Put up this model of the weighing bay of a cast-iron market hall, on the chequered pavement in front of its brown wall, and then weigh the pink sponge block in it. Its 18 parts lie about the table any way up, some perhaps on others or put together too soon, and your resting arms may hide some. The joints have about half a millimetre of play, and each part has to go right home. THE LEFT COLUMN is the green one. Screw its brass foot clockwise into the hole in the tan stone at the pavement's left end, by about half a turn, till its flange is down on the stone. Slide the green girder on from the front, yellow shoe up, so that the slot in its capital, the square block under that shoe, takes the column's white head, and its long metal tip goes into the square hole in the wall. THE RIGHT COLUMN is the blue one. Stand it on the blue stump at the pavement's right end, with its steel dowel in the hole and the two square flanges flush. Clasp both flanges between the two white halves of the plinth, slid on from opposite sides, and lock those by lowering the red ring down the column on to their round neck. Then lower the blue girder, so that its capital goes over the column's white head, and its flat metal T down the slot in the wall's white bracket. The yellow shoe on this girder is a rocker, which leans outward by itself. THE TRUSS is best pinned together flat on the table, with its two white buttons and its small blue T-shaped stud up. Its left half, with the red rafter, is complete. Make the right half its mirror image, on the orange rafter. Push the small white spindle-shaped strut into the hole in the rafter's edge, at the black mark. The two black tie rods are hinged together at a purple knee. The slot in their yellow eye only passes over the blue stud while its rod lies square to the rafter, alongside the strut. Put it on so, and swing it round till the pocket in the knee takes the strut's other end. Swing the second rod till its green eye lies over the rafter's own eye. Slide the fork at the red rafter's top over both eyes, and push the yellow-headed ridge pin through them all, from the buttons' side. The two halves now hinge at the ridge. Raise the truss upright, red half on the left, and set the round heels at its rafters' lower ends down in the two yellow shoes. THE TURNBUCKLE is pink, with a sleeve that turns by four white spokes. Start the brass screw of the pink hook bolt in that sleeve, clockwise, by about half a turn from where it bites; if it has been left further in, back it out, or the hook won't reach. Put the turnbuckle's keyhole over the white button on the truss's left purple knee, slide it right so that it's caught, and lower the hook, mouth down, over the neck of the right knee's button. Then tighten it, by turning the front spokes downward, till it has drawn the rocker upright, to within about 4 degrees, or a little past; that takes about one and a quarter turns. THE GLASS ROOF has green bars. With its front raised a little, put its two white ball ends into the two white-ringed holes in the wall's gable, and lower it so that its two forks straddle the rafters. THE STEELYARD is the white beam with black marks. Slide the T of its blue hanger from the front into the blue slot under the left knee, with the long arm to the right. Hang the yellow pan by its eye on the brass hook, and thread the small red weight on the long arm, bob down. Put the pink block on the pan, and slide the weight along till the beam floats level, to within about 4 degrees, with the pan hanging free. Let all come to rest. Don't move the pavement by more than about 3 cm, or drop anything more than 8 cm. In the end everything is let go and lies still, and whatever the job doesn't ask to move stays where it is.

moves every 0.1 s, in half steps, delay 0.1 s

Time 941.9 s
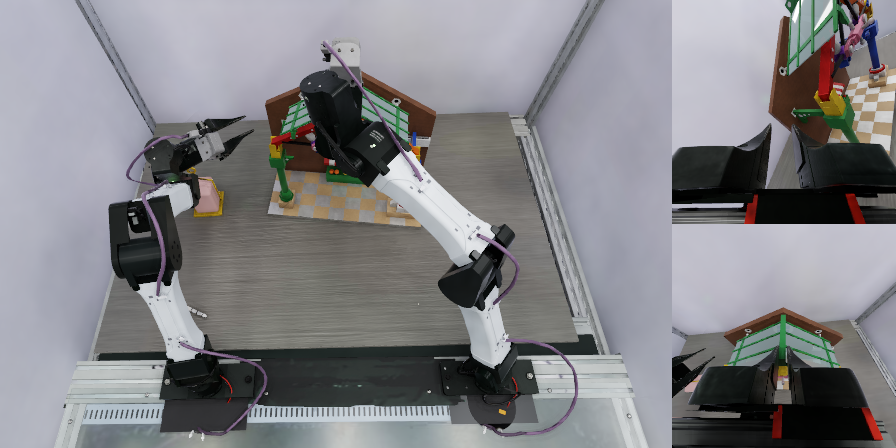C560 R501642406511517598599500489009 L447674420589483543543563435029

R499502503
R499502503
R497502505
R497502505
R497502503
R497500503
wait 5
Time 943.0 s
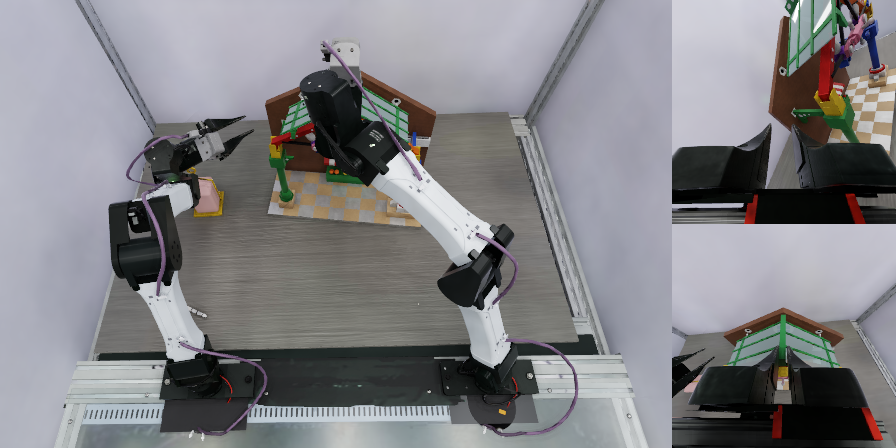C560 R501642407511517598599500489009 L447674420589483543543563435029

hold
R501498502
hold
R501500502
R503504501
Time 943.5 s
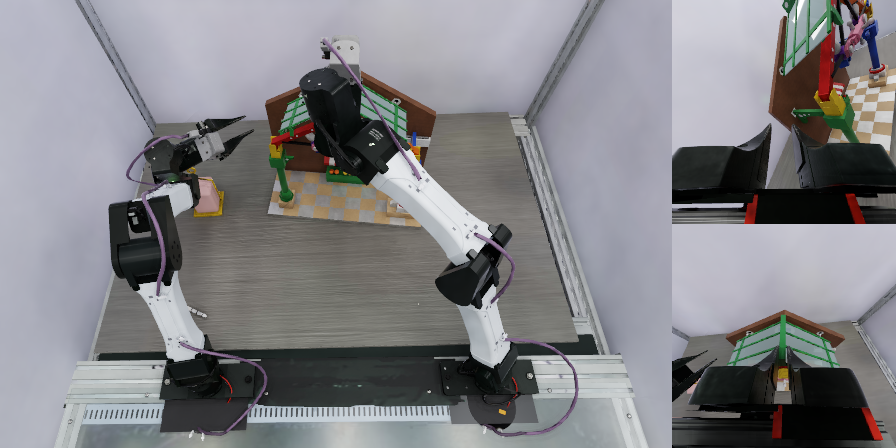C560 R501641407511516598599501489009 L447674420589483543543563435029

R503506501
R502508499
R502508499
R502508499
R502508499
R502508499
R502508499
R502508499
R502508499
R502508499
R502508499
R502508499
R502508499
R504510499
R502508499
